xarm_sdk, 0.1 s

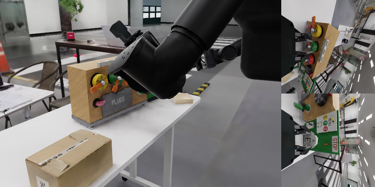R 454 -374 197, 90 -15 -41, -16 -99 0, 42. L 499 53 288, 81 -31 -51, -9 -91 41, 34. Camera -128 780 500, 55 -76 -33, -81 -58 0
right.set_servo_cartesian([454.4, -374.2, 197.2, 179.5, -65.6, -8.8])
right.set_gripper_position(331)
left.set_servo_cartesian([498.8, 53.2, 288.2, 141.0, -49.3, 26.1])
left.set_gripper_position(274)

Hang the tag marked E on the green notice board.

right.set_servo_cartesian([475.9, -397.5, 221.7, 178.3, -66.4, -8.6])
right.set_gripper_position(277)
left.set_servo_cartesian([498.8, 53.2, 288.1, 140.8, -49.4, 26.3])
left.set_gripper_position(277)
